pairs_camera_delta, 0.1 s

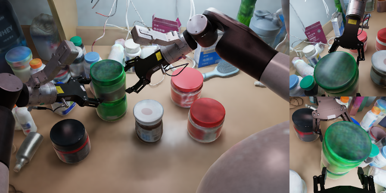R -50 -51 865, -80 47 37, -26 -83 48, 68. L -150 -16 836, 64 -6 77, 56 73 -40, 69. Camera 726, -1 -68 -73

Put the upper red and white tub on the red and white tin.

R: position x=+7 y=-2 z=+0 rotation rx=-0.1 ry=+0.1 rz=+0.1 grip=+1 | L: position x=-4 y=+4 z=-4 rotation rx=+0.0 ry=-0.2 rz=-0.1 grip=+1
